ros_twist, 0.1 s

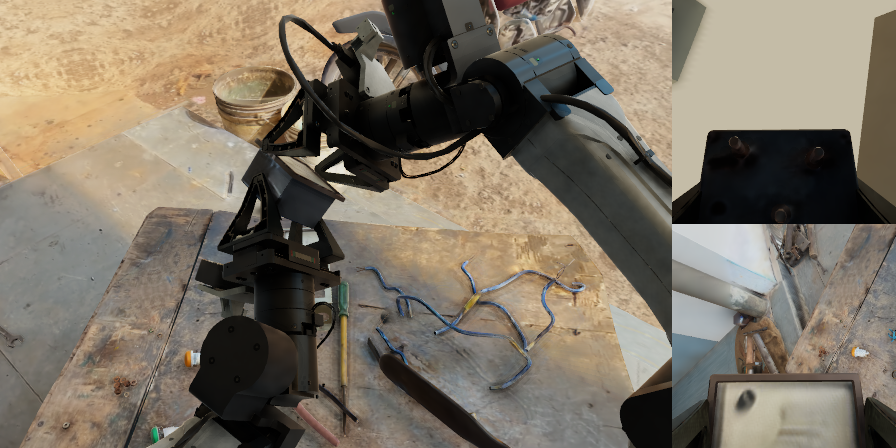R 335 80 414, 35 77 -53, 33 -63 -70, 77. L 306 100 382, 91 0 42, -32 64 70, 63. Camera -117 72 737, 73 -5 -68, -6 -100 0

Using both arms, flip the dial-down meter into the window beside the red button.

right_twist: {linear: {x: 0.000, y: 0.000, z: 0.000}, angular: {x: 0.00, y: 0.00, z: 0.00}}
right_gripper: {position: 0.036}
left_twist: {linear: {x: 0.000, y: 0.000, z: 0.000}, angular: {x: 0.00, y: 0.00, z: 0.00}}
left_gripper: {position: 0.022}
